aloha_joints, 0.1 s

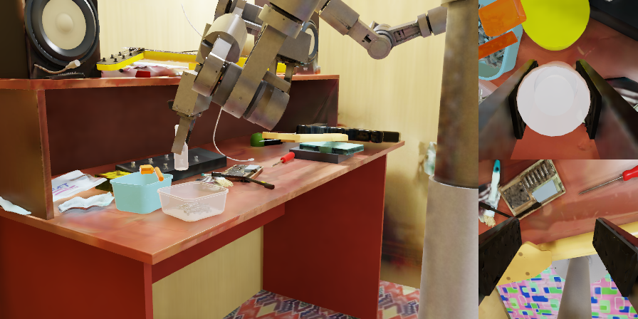R joints 161 -101 -115 -59 34 118 46, 521 -44 233, 4 20 -98, -12 -97 -20, 56. L joints -119 -80 143 -105 -11 112 -83, 541 320 116, 28 15 -95, 50 -86 1, 28. Camera -222 1051 285, 62 -77 -19, -78 -63 0
[-2.077, -1.404, 2.491, -1.835, -0.189, 1.952, -1.454, 0.29, 2.817, -1.759, -2.004, -1.035, 0.597, 2.062, 0.802, 0.60]

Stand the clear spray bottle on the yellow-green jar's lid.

[-2.049, -1.472, 2.357, -1.877, -0.139, 1.969, -1.353, 0.23, 2.810, -1.758, -2.007, -1.040, 0.596, 2.062, 0.804, 0.60]
